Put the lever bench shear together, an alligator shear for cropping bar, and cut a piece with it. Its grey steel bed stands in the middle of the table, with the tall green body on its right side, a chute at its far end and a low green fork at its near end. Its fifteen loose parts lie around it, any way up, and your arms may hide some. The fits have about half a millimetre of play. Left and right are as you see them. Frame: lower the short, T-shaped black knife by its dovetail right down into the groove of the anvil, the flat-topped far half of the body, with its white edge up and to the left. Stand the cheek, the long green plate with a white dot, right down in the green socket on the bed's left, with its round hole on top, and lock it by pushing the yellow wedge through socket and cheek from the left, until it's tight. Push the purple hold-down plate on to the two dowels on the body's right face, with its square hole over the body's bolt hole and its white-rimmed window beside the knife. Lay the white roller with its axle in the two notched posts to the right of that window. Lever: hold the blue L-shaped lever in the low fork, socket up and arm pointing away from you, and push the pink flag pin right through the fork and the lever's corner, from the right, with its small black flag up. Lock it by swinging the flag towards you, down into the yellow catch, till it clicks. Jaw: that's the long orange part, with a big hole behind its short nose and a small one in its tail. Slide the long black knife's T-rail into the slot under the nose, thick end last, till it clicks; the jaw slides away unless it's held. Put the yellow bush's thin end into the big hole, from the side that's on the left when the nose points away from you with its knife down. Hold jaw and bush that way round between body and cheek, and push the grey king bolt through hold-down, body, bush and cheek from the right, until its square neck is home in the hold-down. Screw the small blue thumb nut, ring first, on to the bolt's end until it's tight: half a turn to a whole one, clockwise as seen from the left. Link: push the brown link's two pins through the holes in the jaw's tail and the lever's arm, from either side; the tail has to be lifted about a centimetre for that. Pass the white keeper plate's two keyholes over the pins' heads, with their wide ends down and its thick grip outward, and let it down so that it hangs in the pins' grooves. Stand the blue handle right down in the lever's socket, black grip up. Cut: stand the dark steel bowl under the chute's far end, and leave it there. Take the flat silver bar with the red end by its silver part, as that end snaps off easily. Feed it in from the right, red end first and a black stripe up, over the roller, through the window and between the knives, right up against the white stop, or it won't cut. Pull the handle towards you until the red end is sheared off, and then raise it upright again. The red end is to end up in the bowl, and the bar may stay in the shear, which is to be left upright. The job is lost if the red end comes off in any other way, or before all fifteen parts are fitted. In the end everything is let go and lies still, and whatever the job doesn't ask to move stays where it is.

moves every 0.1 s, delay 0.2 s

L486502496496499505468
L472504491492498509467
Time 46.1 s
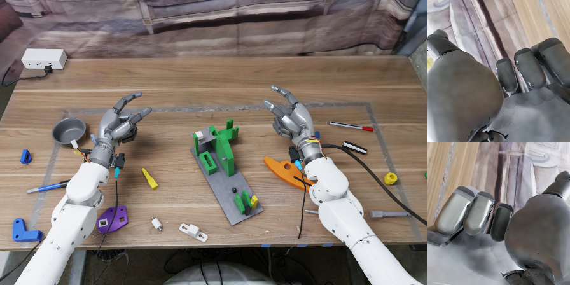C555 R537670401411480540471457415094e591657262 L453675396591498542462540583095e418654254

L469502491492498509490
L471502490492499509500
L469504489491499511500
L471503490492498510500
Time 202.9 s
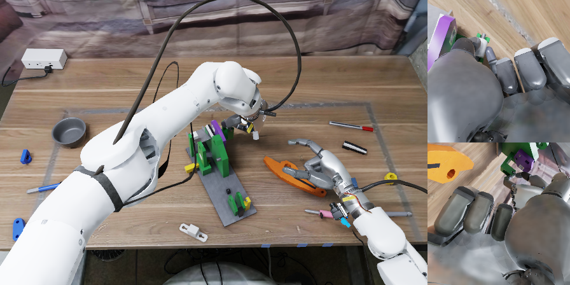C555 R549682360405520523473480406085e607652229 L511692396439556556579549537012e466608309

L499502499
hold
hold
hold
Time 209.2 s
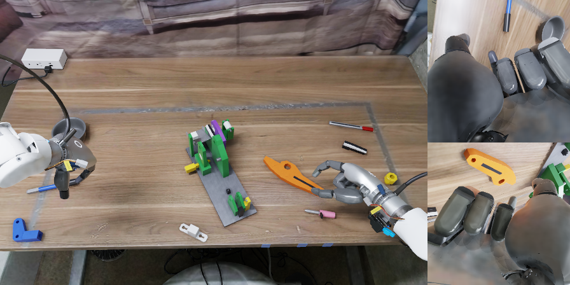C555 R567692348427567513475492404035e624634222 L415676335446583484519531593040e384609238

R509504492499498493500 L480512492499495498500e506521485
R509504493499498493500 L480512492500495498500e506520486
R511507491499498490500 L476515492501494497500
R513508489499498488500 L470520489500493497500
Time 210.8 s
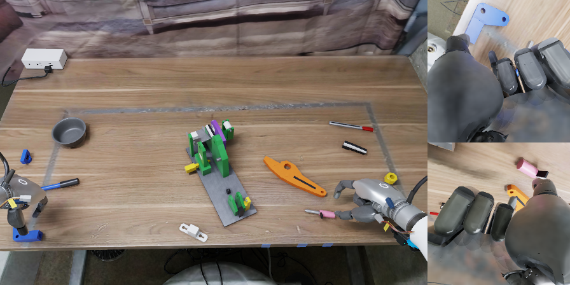C555 R583702337462592507481499402035e630622218 L385699322459587472500530595040e390624220

R502505497499499498500 L495507498500499499500
R502505497499500497500 L495507497
R503506497 L495507497
R500504497 L497505498
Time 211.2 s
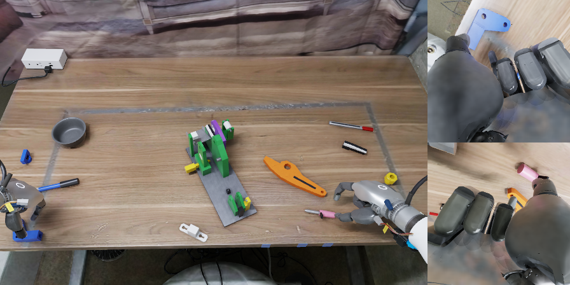C555 R583704337465593506482500402035e630621218 L383702321459587472499530595040e390625220

R500502498 L499503499
hold
hold
hold
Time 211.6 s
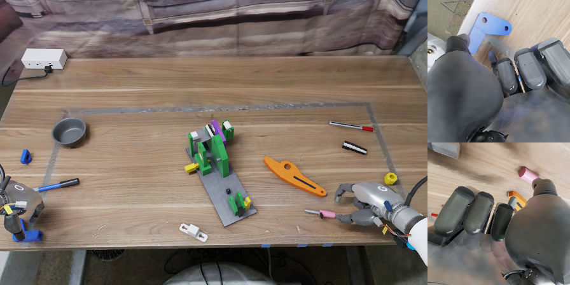C555 R584705336466594506482500402035e630621218 L382704320460587472499530595040e390625219

hold
L499502499
L498505499
L498507498
L498508497499499500500
L498507498
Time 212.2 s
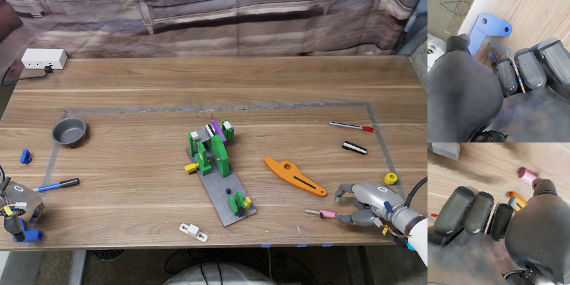C555 R584705336466594506482500402035e630621218 L381705320460587472499530595040e390625219

L497507499
L497507500
L497507499
L498506499
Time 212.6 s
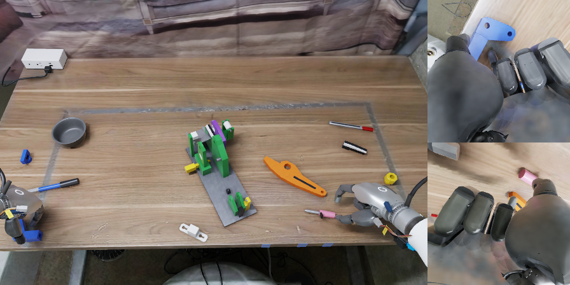C555 R584705336466594506482500402035e630621218 L381708319460587471498531595040e391626219

L498505499
L499505499
L499506499
L499506499
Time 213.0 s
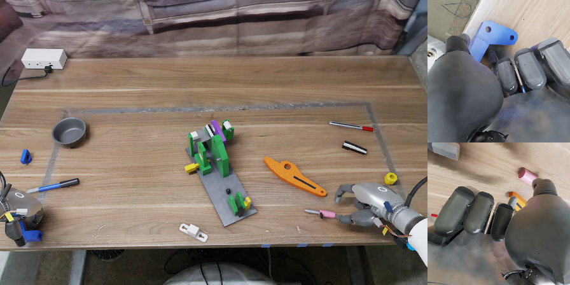C555 R584705336466594506482500402035e630621218 L380710318460587471498531595040e391626219

L499506500500499500460
L500500500500500500460
L500500500500500500482
L500501500500500500482
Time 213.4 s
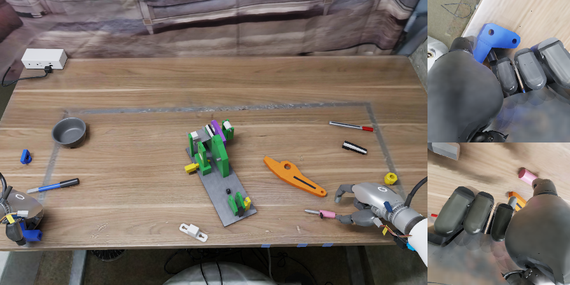C555 R584705336466594506482500402035e630621218 L379712318460587471498531595021e391627219

L500501500500500500482
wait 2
R499503500
R498506501
R497507501
R497507501
